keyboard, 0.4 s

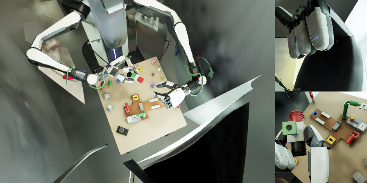R -14 1239 446, 59 77 -23, -50 12 -86, 31, tips 43 101 66, 46 45 72, 22 75 5, 35 74 -9, 46 75 -28. L 100 1230 368, -84 -19 51, -44 -30 -84, 34, tips 39 -104 73, 39 -44 75, 22 -73 14, 36 -74 -2, 51 -73 -16. Camera 1452, 0 96 28, 100 0 0

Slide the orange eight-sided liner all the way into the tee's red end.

R> d8 f59 w5 k1 q4 j4 x15 L> d20 f16 s9 k5 q3 l8 x2
